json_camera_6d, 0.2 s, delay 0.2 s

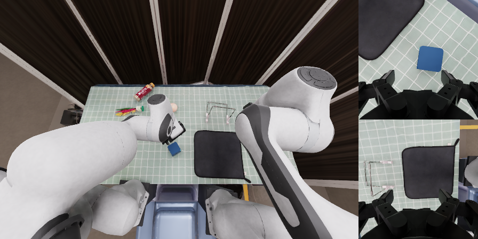R 272 33 566, 1 36 93, -9 93 -36, 85. L -27 107 755, 17 56 81, -78 58 -23, 85. Camera 858, 1 -39 -92
{"right": {"position": [0.272, 0.033, 0.566], "rotation": [0.996, 0.085, -0.040, -0.094, 0.930, -0.356], "gripper": 0.085}, "left": {"position": [-0.027, 0.107, 0.755], "rotation": [0.597, 0.594, -0.540, -0.784, 0.577, -0.232], "gripper": 0.085}}

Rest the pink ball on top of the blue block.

{"right": {"position": [0.272, 0.033, 0.566], "rotation": [0.996, 0.085, -0.040, -0.094, 0.930, -0.356], "gripper": 0.085}, "left": {"position": [-0.036, 0.048, 0.773], "rotation": [0.733, 0.518, -0.441, -0.668, 0.670, -0.323], "gripper": 0.085}}
